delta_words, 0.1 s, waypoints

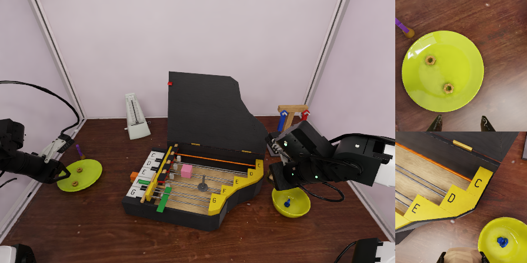R 209 468 382, -23 81 53, 95 7 30, 30. L -441 522 448, 24 85 47, 91 -2 -42, 39. Camera 630, 0 62 78, 100 1 0

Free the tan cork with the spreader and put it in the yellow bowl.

R right 30 down 21 near 9 tipnear 10 cw 4 tipright 4 close 30 L left 21 down 28 away 9 ccw 2 tipleft 3 close 1
